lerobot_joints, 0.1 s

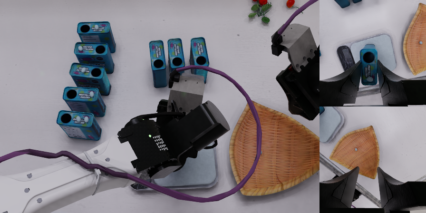R joints 10 86 81 -64 -17 -34, 298 -219 195, 29 34 -89, 74 -67 -2, 43. L joints -60 95 71 -38 -28 -42, 246 11 127, 63 -12 -77, -18 -98 0, 35. Camera 1 13 855, 39 5 -92, 4 -100 -4
{"right_j1.pos": 9.7, "right_j2.pos": 85.6, "right_j3.pos": 81.2, "right_j4.pos": -64.2, "right_j5.pos": -16.8, "right_j6.pos": -33.7, "right_grip.pos": 49, "left_j1.pos": -59.8, "left_j2.pos": 94.8, "left_j3.pos": 71.2, "left_j4.pos": -37.8, "left_j5.pos": -28.3, "left_j6.pos": -41.6, "left_grip.pos": 40}

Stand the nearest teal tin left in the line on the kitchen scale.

{"right_j1.pos": 9.7, "right_j2.pos": 85.6, "right_j3.pos": 81.2, "right_j4.pos": -64.2, "right_j5.pos": -16.8, "right_j6.pos": -33.7, "right_grip.pos": 49, "left_j1.pos": -59.8, "left_j2.pos": 95.4, "left_j3.pos": 71.4, "left_j4.pos": -38.4, "left_j5.pos": -28.4, "left_j6.pos": -41.6, "left_grip.pos": 33}
